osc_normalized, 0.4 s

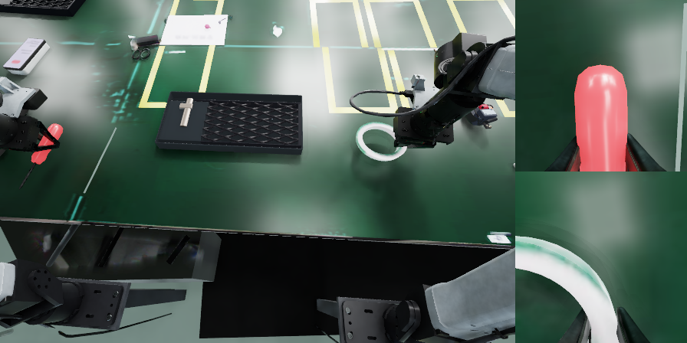R 367 -367 44, 16 -2 -99, -13 -99 0, 18. L 316 445 71, 30 -4 -95, -7 -100 2, 25. Camera 45 -69 521, 44 6 -90, 6 -100 -3

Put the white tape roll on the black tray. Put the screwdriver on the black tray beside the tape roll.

[0.039, 0.156, 0.126, -0.001, 0.001, -0.001, 0.81, 0.106, -0.296, 0.054, 0.002, 0.001, -0.127, 0.71]
